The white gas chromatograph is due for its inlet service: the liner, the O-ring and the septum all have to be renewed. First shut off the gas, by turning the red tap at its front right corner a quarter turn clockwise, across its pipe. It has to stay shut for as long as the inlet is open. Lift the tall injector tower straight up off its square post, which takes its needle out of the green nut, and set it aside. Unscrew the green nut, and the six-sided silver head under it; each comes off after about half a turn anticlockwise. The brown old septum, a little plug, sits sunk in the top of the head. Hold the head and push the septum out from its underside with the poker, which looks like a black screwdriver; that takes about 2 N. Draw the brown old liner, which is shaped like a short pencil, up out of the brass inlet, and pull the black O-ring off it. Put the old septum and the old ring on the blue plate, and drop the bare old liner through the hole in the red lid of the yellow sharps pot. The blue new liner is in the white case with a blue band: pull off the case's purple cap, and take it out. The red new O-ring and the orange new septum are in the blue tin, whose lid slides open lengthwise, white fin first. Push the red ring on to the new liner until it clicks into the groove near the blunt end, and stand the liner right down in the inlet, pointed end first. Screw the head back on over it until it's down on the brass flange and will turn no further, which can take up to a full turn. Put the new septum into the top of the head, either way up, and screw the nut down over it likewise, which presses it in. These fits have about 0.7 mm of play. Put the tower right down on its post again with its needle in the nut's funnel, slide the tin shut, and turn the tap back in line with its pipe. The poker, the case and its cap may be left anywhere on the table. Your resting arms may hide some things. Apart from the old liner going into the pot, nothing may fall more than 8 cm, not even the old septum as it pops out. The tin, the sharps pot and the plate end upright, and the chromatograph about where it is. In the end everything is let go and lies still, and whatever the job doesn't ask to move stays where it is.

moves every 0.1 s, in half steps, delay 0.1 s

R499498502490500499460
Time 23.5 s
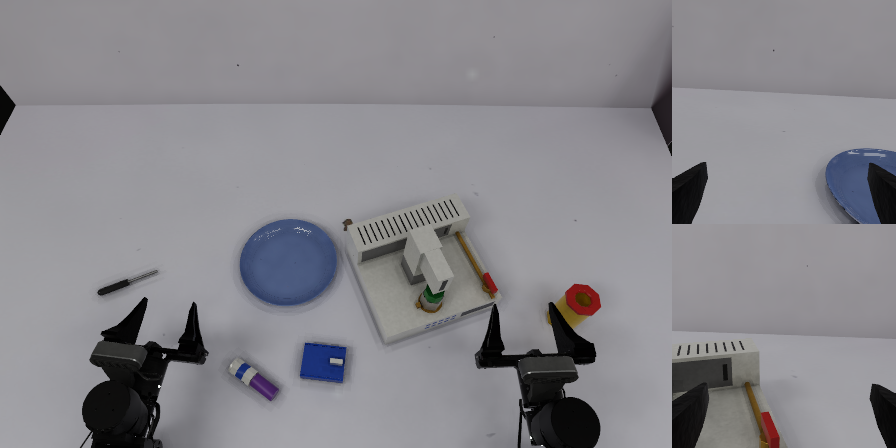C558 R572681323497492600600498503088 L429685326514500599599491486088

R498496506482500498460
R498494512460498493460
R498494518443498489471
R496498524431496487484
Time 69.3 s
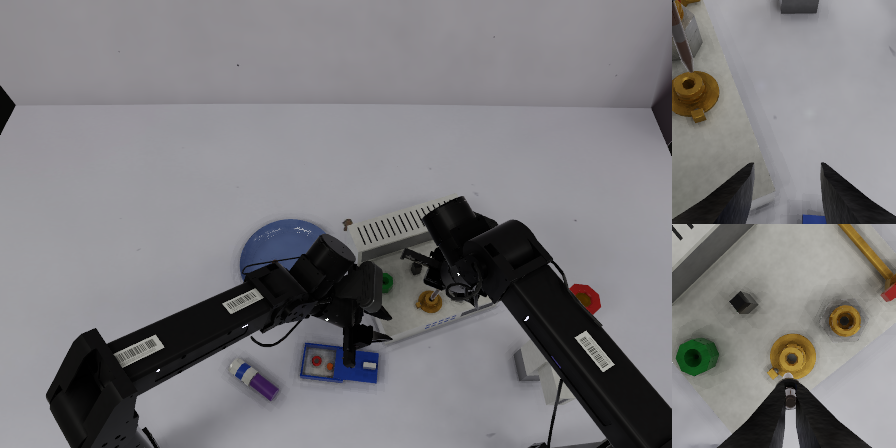C558 R543680332494594532592517466007 L521692317577563490494492400039

R494496487513444561494 L565440539484492454500
R494494485515446560494 L556446534486494461500
R495492484516448558494 L547452529488496466500
R493488489514460545494 L531466519493498477500
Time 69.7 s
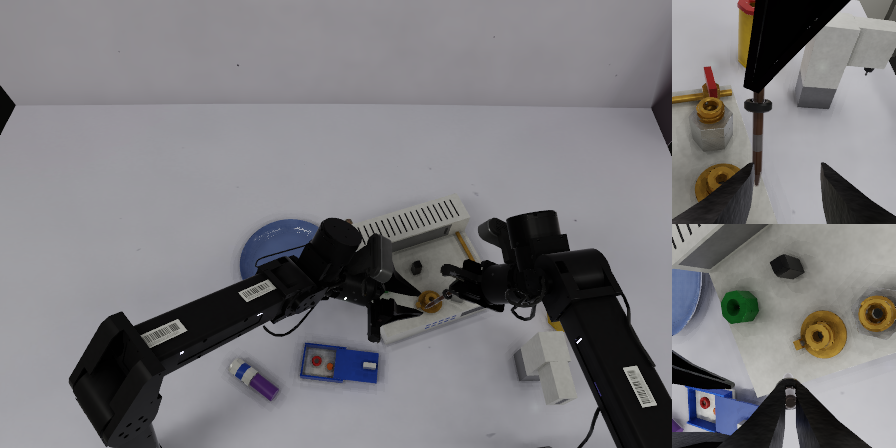C558 R545681329451583528585552493007 L533683324591540490496485401039

R492488493512470532494 L519478513495498484500
R493492496507482515494 L508488507496498492500
R493494496504490508494 L503494503
R494494498502496505494
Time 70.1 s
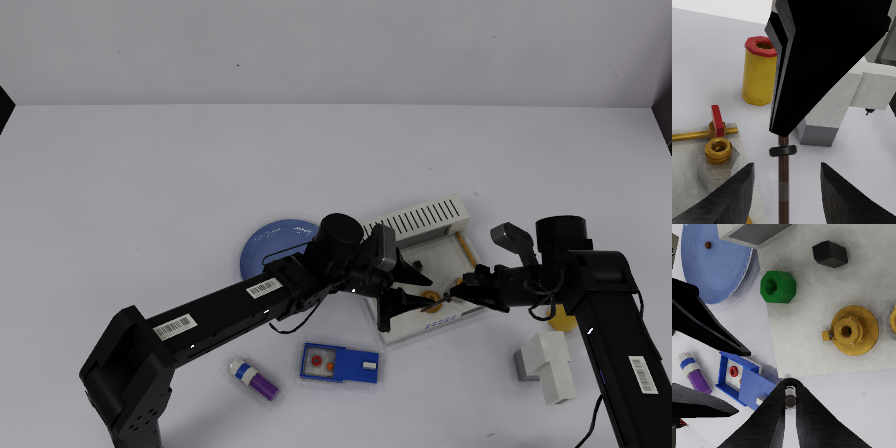C558 R545681327435572523575565508007 L536679327595531491496482402039

R496492501502498505494
R497492503
R497494503
R497494501
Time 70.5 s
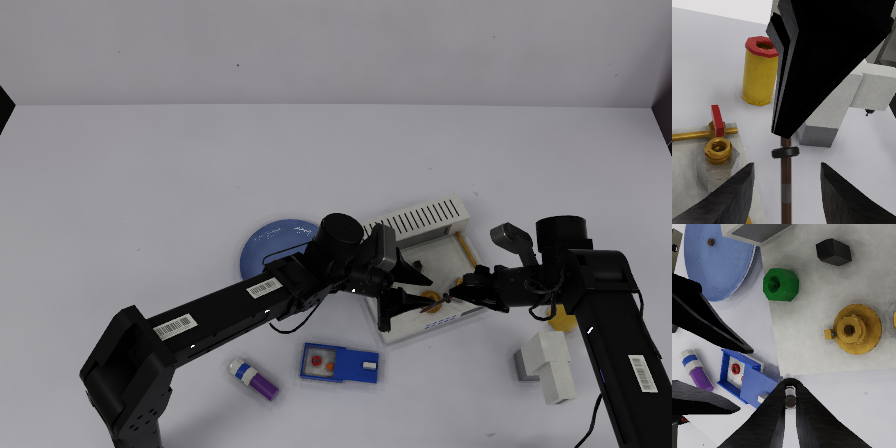C558 R545680327434571522574566509007 L537679327595531491497482402039

R497496501
hold
hold
L507508498
L516514497
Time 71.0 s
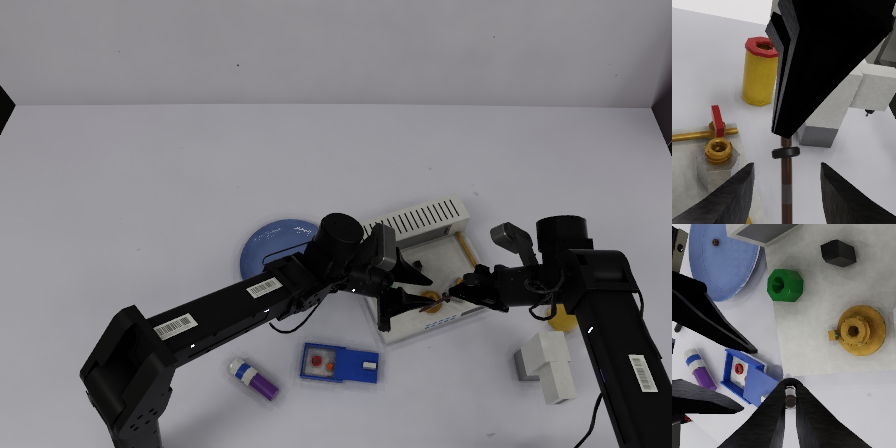C558 R544680327433571522574567509007 L537679327595531491496482402039

L525518496
L534518495
L532512498
L527508501
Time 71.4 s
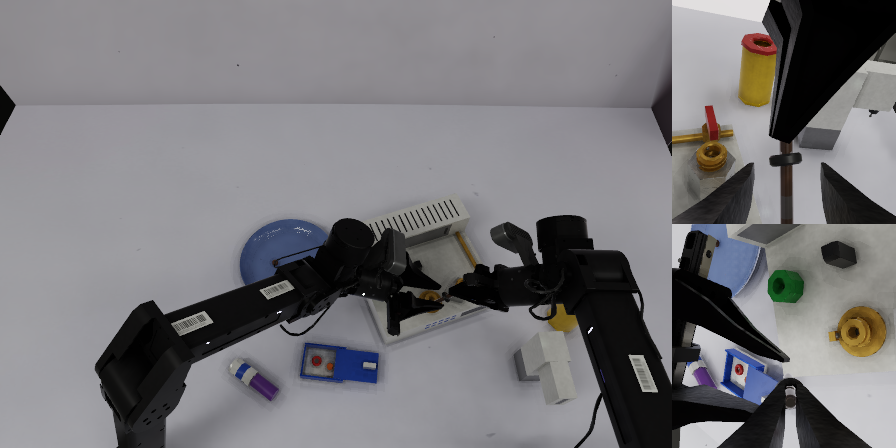C558 R544680328433571522574567510007 L541682326595531490496481402039

L515504501502498501472
L506502502502498501472
L501502503500498500484
L502502501500500500494
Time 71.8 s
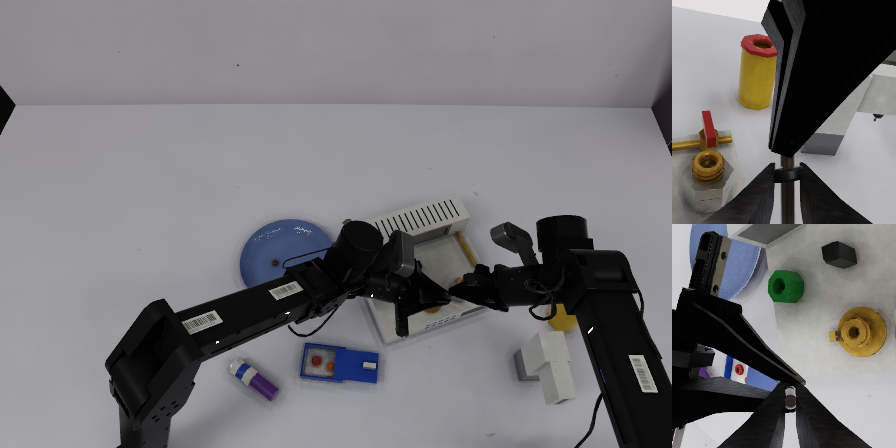C558 R544680328433571522574567510007 L544683326595531490496482402017

L502502501500500500494
L500502500500500500494
L500502500500498500504
hold
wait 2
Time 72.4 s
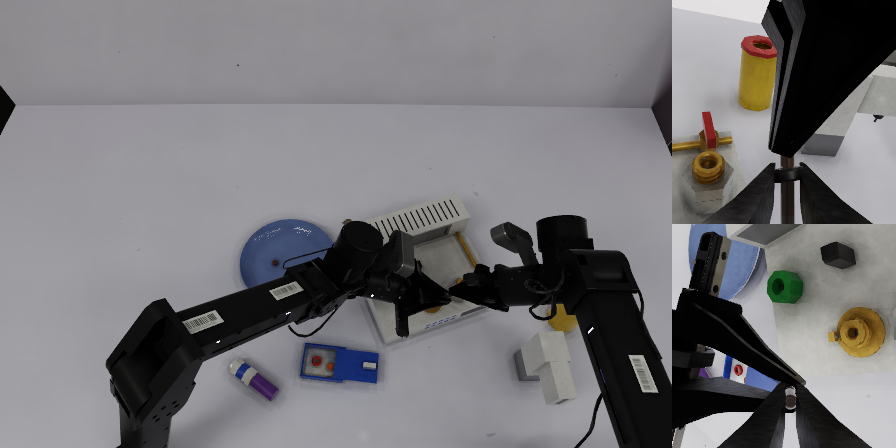C558 R544680328433571523574567510007 L544683326595530490496482402017

R504494499 L498504499
R510488501 L496506499
R518478502 L490514499
R526472505 L484524497
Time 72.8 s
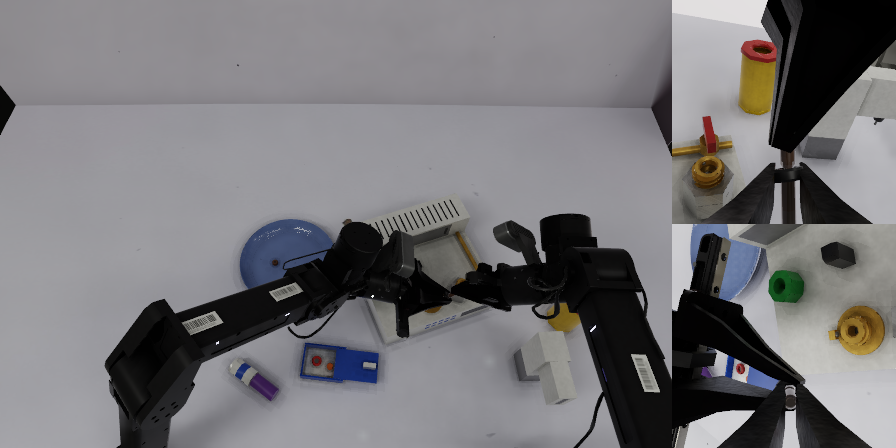C558 R546678328433571523574567509007 L544683326595530491496483402017

R530466504 L480526495
R532462505 L479526495
R564470503510494484494 L448530510492488516500
R594482498517492470494 L420528524488476530500
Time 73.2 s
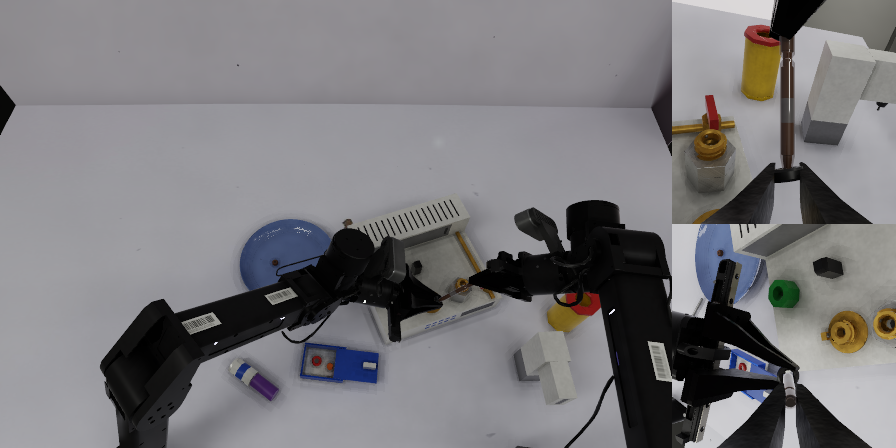C558 R552671329434571524574566510007 L540687326594532493499481402017

R621500491522488455494 L395520542486462540500
R635510489522486448494 L382526549484456547500
R639514490522484446494 L376538549480454552500
R639516490523484444494 L376540549479454554500
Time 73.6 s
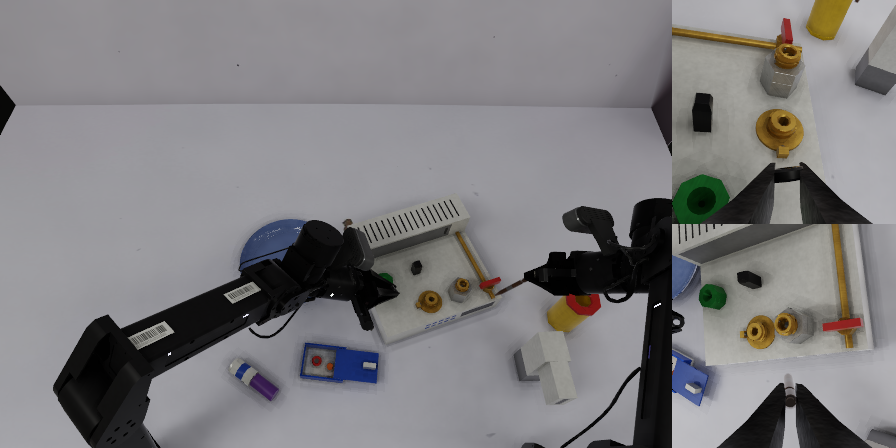C558 R575669329452581534588542522007 L520691333583555511528476407017

R633518493524484447494 L376536549480454552500
R630518496524484449494 L374534548479452550500
R596516497517488462494 L372534547479452550500
R566512497512490472494 L374534548478452552500
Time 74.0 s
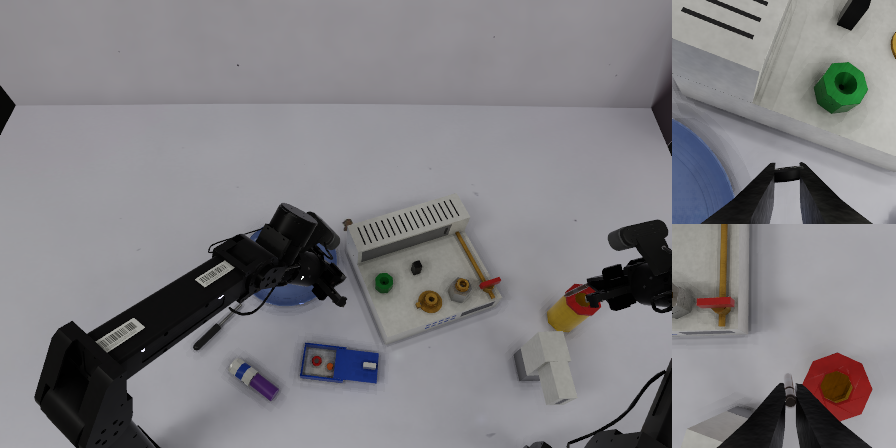C558 R599672328476586545594510532007 L497697344555580524562481424017

R532508498505494485494 L380536543479454550500
R513506498500498494494 L385536539480456546500
R503506497 L414526528486468533500
R503506497 L442514516490478522500
